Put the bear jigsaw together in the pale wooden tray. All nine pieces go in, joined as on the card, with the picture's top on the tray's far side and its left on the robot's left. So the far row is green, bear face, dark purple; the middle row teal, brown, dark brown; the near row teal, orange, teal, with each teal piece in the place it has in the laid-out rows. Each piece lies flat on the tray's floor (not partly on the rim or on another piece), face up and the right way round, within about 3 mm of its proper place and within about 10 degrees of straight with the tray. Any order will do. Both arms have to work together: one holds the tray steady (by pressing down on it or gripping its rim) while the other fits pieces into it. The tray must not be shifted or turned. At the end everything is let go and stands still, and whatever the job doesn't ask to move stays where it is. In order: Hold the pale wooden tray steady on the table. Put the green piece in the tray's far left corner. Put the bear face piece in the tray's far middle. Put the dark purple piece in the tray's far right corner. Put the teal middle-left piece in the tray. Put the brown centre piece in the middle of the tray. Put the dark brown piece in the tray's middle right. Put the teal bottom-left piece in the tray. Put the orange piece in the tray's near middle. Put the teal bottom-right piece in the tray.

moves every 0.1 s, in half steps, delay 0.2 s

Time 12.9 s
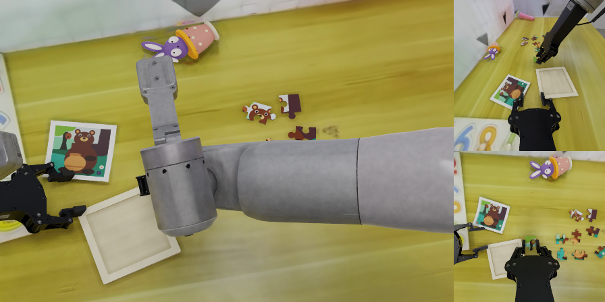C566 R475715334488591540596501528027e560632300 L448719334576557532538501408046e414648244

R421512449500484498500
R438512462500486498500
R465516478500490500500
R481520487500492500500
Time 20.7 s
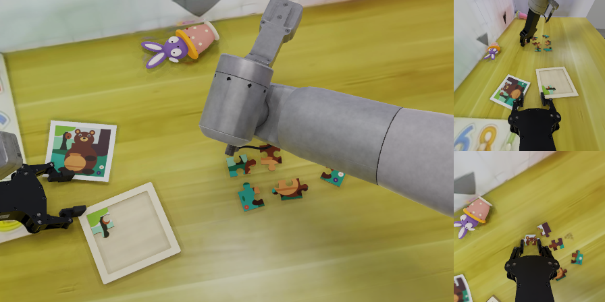C566 R509720363513591540595501468036e567637299 L448719334576557532538501408046e414648244

R502504498500500500486
R502504498500500498490
R502504498500500498495
R502504498500500498495
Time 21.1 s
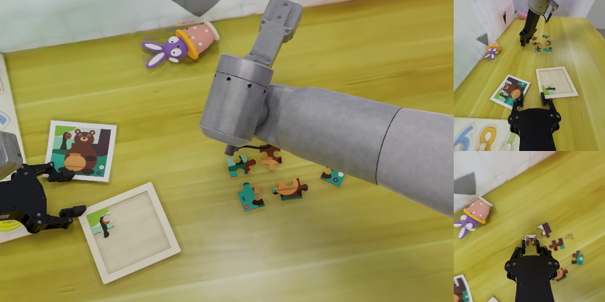C566 R508720363513591540595501468027e567637299 L448719334576557532538501408046e414648244

R502504498500500500495
R502498498500500500505
R502494498
R504484498
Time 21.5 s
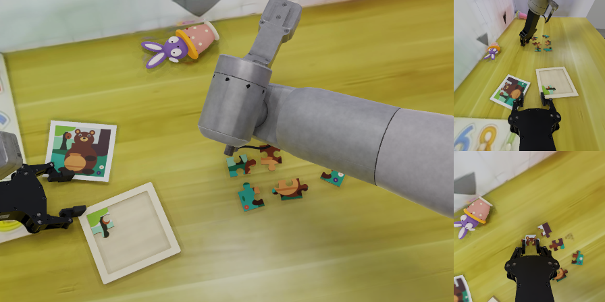C566 R508720363513591540595501468027e567636299 L448719334576557532538501408046e414648244

R504474500
R502480504
R500492504
hold
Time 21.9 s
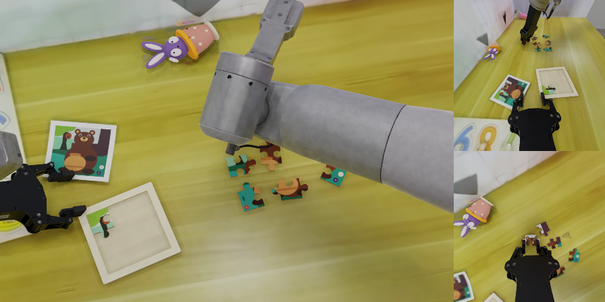C566 R509718362513591540595501468027e568636300 L448719334576557532538501408046e414648244

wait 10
R491494491500492500500
R479488483500482500500
R458488465500474500500
R441492452502470500500
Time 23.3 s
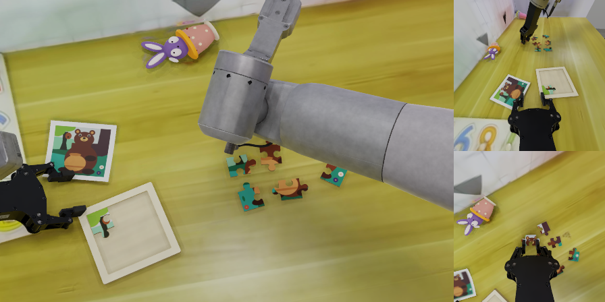C566 R507716361511591541596501473027e568635300 L448719334576557532538501408046e414648244

R418496433500464500500
R403498420500462500500
R395500413500460500500
R395504411500458500500
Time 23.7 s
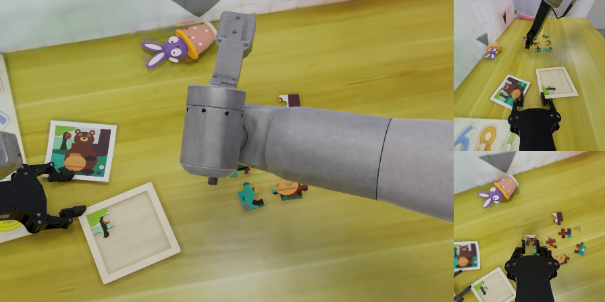C566 R493715349502590543600500495027e566635300 L448719334576557532538501408046e414648244

R395506411500460502500e446492495
R395508411498460502500e442490492
R416504433500464500500
R437508448500470500500
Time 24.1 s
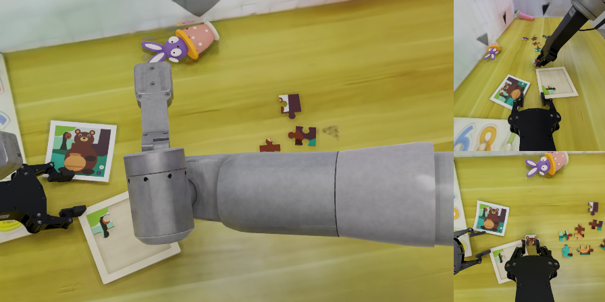C566 R470716330488591541597501526027e556635298 L448719334576557532538501408046e414648244

R464516470500476500500
R479518483500480500500
R494514494500490498500
R498506496
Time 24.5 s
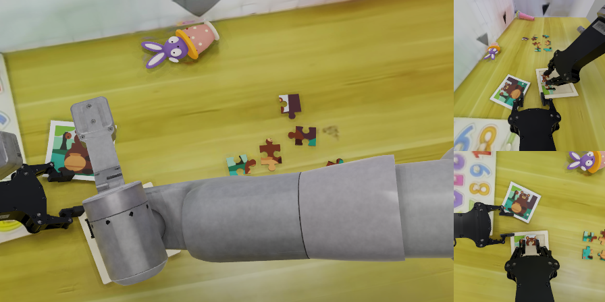C566 R463718325482590539591500541027e551634297 L448719334576557532538501408046e414648244

R500502496
hold
hold
hold
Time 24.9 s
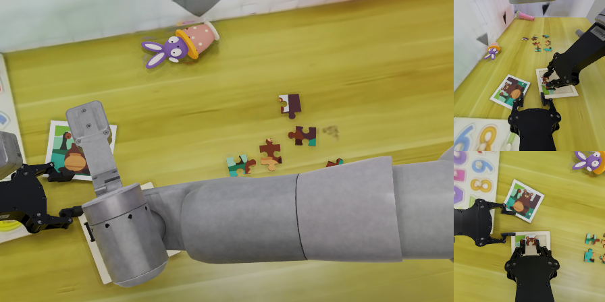C566 R463719325482591539591500542027e551635297 L448719334576557532538501408046e414648244

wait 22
R502500500
hold
hold
hold
hold
hold
hold
hold
hold
hold
hold
hold
hold
hold
hold
R500500500500500500514
R500500500500500500509
R500500500500500500506
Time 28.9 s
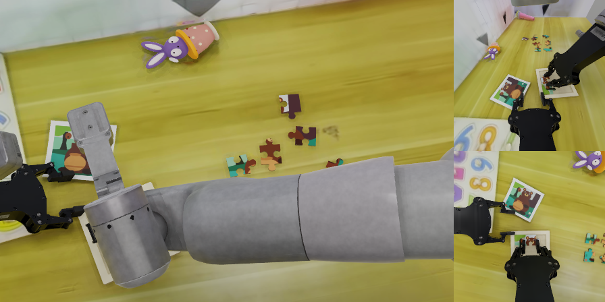C566 R463719325482591539591500542030e551635297 L448719334576557532538501408046e414648244

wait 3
R500496500
R500492500
R511488509500504500500
R521484517500506502500
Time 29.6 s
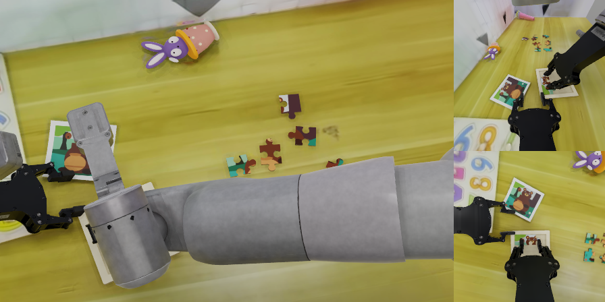C566 R463719324482591539591500542037e552634297 L448719334576557532538501408046e414648244

R544486535500510502500
R563488548500512500500
R586490565500516500500
R597492576500516500500
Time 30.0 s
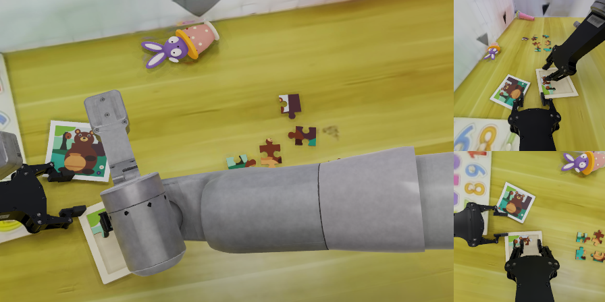C566 R471716330484591539593501537037e559633299 L448719334576557532538501408046e414648244

R605494581500516500500
R605496579500516500500
R605498577500516500500
R605500577500516500500
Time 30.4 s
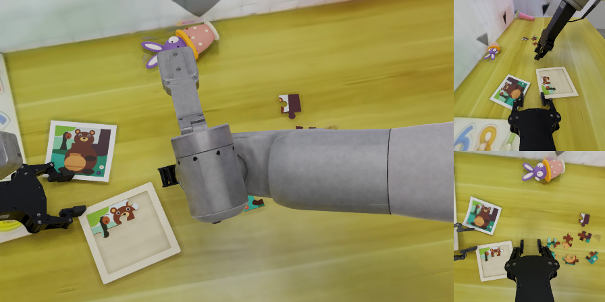C566 R491715345488591541596500527037e573630302 L448719334576557532538501408046e414648244

R605502577500516500500
R605504579500516500500
R588506566502516500500
R567506550502514500500
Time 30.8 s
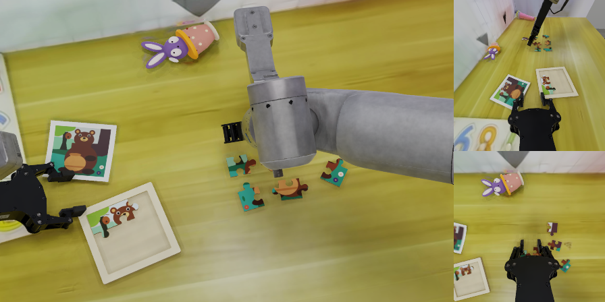C566 R511716359492591541599501517037e584628302 L448719334576557532538501408046e414648244

R536512528500510500500
R521516517500508500500
R506512504
R500504502
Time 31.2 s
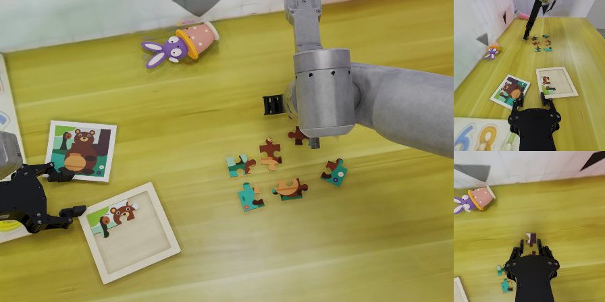C566 R521718366496590543600500509037e588627301 L448719334576557532538501408046e414648244

hold
hold
hold
hold
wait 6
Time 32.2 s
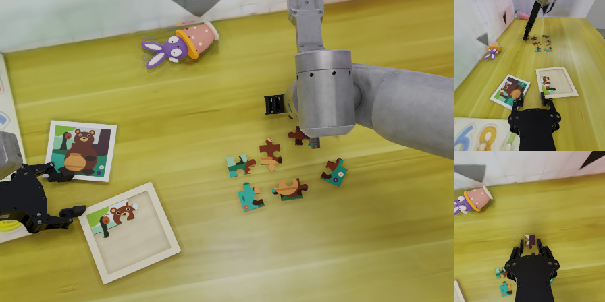C566 R521719367496590543600500509037e588628301 L448719334576557532538501408046e414648244

hold
R500506500
R500512500
R502512498
R502510498
R502506500
R502506498
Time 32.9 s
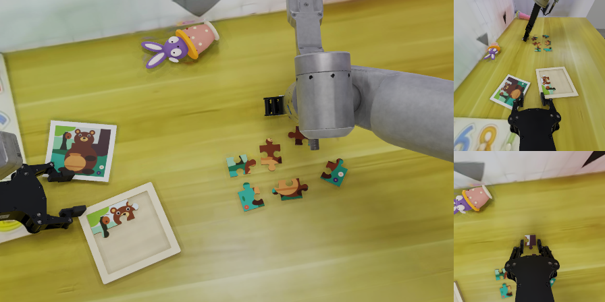C566 R521720367496590543600501509037e587629301 L448719334576557532538501408046e414648244

R502506496498500500485
R502506496498500500485
R502504496498500500490
R502504496500500500495
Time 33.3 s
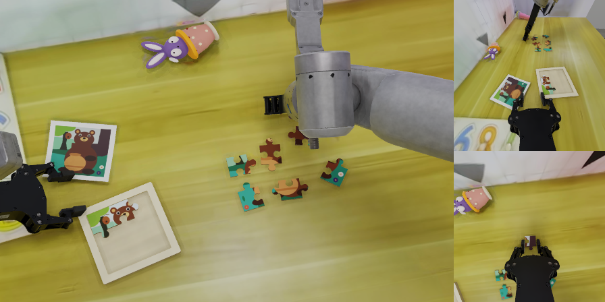C566 R521720367496590543600501508027e587629301 L448719334576557532538501408046e414648244

R502504496500500500495
R502504496498500498495
R502500496498500498505
R502494496
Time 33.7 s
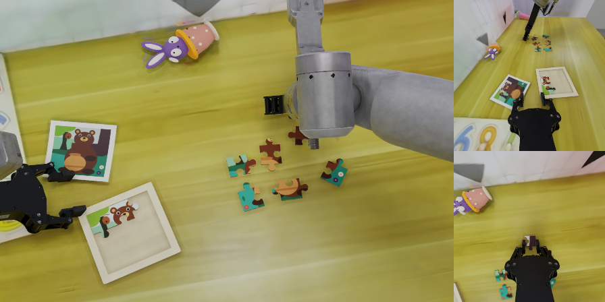C566 R521720367496590543600501508027e587629301 L448719334576557532538501408046e414648244

R502484496
R502476498e512500497
R502482502e508504497
R502496498
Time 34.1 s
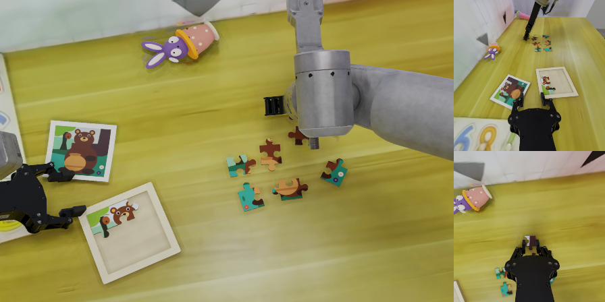C566 R521718367496590543600500508027e588628301 L448719334576557532538501408046e414648244

R502502496
hold
hold
hold
